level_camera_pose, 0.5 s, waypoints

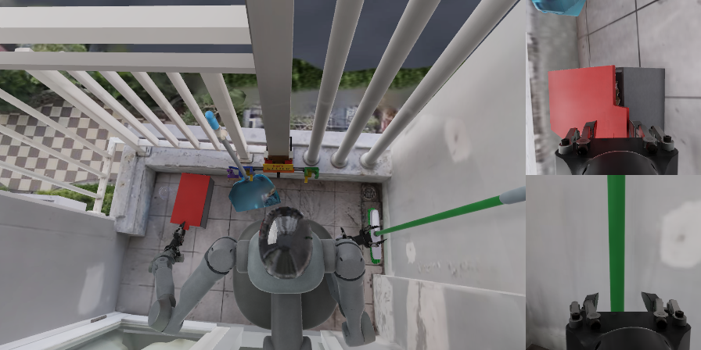R 490 1540 123, 93 25 27, 28 0 -96, 62. L -550 1676 177, 11 64 76, -9 76 -64, 44. Camera 1834, -6 96 27, 100 7 0
R623885281593525527528500404062 L362919294511564576491576436044

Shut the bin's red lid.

L362924294512563577492578437044
